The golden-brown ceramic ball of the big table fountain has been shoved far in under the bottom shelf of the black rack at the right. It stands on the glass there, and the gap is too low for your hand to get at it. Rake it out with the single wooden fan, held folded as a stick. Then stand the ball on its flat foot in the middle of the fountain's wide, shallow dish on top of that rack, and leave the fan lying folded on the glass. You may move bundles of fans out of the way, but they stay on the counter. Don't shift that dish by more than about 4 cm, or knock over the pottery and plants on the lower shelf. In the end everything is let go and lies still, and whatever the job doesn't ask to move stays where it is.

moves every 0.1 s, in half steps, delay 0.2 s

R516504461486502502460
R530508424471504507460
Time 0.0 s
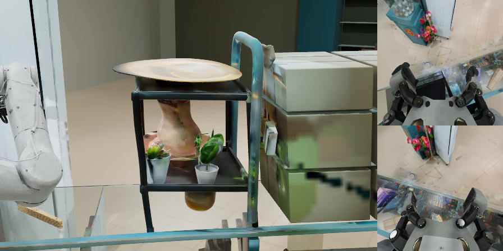C516 R367594604469557576593503536121e412603498 L204554590515558580598502480120e178533463

R548506393461508510471
R555512374455510511490e556438420
R560516367455514511500e564414393
R568522368455518511500
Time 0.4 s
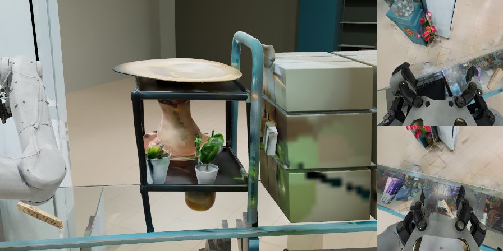C516 R373597583465573559593520530080e418596488 L204554590515558580598502480120e178533463

R564530368456522515500
R562538369454528517500
R564554370453542520500
R563566373454552528500
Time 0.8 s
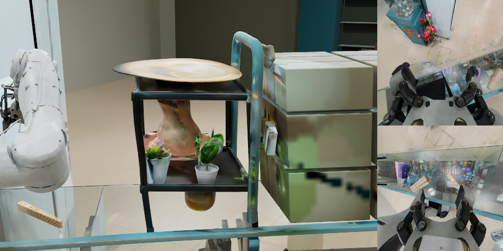C516 R383600560461582542592537512080e426579466 L204554590515558580598502480120e178533463

R546566397461564537500
R532566424468572540500e465466406
R515564453470572543500e473486433
R508560474472572543500
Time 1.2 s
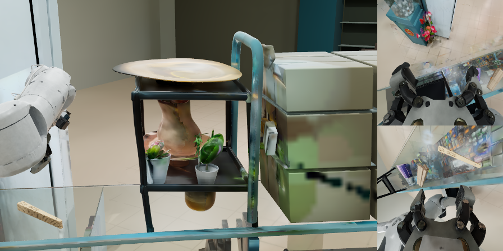C516 R392612537456583533576554465080e421561441 L204554590515558580598502480120e178533463

R497552496472572543500
R495548505472572541500
R496546513469566537500
R499542516467562534500
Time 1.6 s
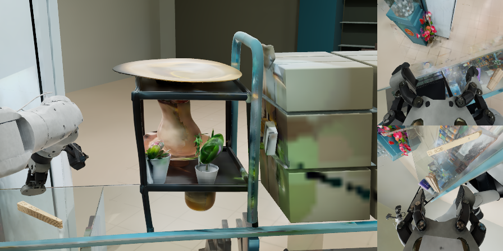C516 R392623534451576542527559424080e418561432 L204554590515558580598502480120e178533463

R507544521464558530500e505476532
R515548520462556528500e505458546
R541568518453556524500
R556580519447556525500
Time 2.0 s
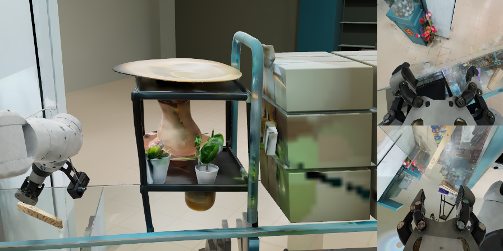C516 R393631539453575547475540412080e419562435 L204554590515558580598502480120e178533463

R560578519454544519500
R557572517466530514500
R534540511483514507500e509504545
R511514504494504501500e501494520
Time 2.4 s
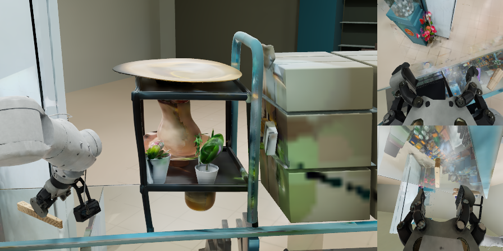C516 R405646544456582537439502421080e423560448 L204554590515558580598502480120e178533463

hold
hold
hold
hold
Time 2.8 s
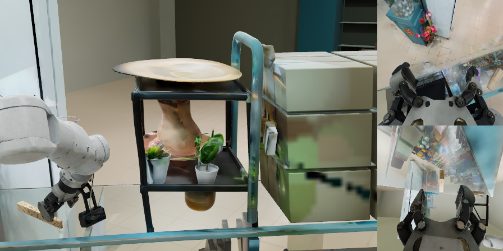C516 R406648544456582535438500422080e424561452 L204554590515558580598502480120e178533463

R500504498500502500460
R499508496500502500460
R497514494500500502472
R500516498500500500491
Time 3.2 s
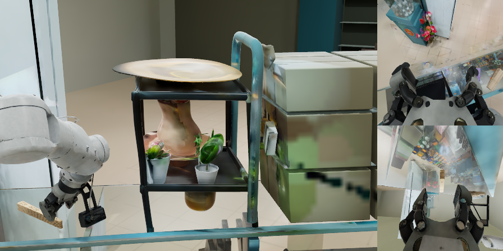C516 R406648544456582536437500422058e424561452 L204554590515558580598502480120e178533463

R500516500
R500516500e500496512
R500516500e500494514
R502518498
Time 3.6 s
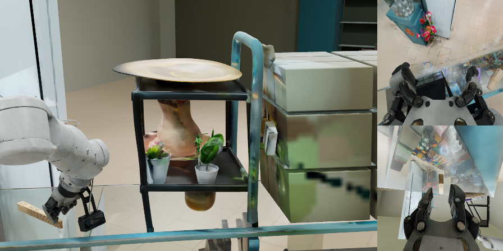C516 R405651544456582536437500422040e424561453 L204554590515558580598502480120e178533463

R502516498
R500516498
R500518498
R500518500
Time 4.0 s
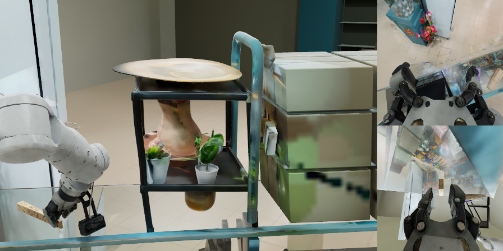C516 R406654544456582536437500422040e424561454 L204554590515558580598502480120e178533463

R500512500
R500512500
R502514500
R501520496e500498514
